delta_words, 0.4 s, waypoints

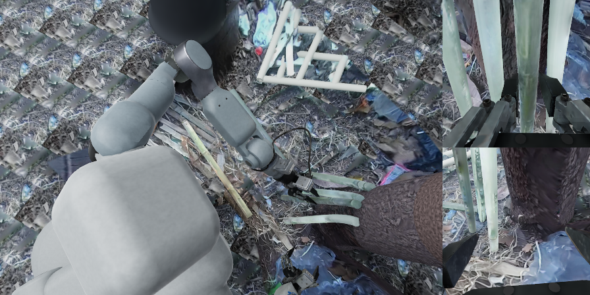R 298 1131 -116, 54 56 63, 75 3 -66, 101. L 332 1081 77, 75 48 -47, -51 -4 -86, 24. Camera 1352, 0 97 24, 100 0 0

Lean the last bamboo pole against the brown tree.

L right 4 down 4 near 2 tipaway 0 close 24
